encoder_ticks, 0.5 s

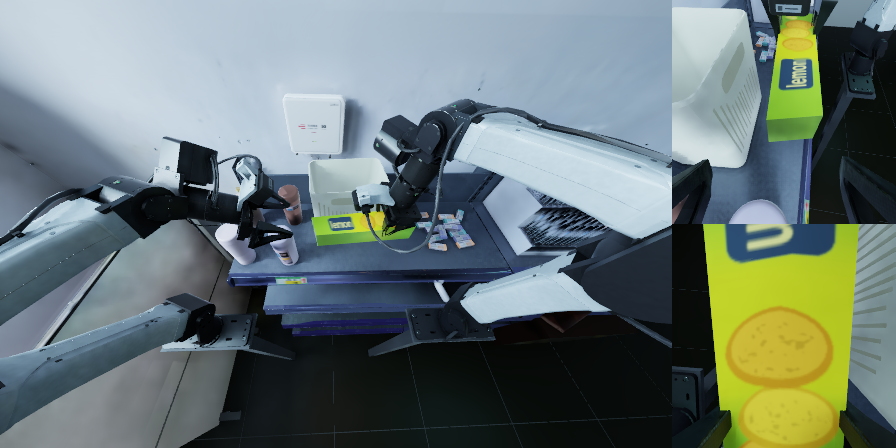R joints 37 83 80 -80 -10 -58, 194 -128 188, -1 22 -98, 100 9 1, 52. L joints -21 54 48 -39 48 38, 184 103 228, 16 -86 -48, -98 -18 -1, 84. Camera -83 3 553, 61 -3 -79, -3 -100 2
2466,2989,2955,1138,1930,1389,52,1806,2664,2589,1607,2595,2479,84

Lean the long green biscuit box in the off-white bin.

2466,2989,2955,1138,1930,1390,30,1762,2676,2566,1664,2620,2470,84
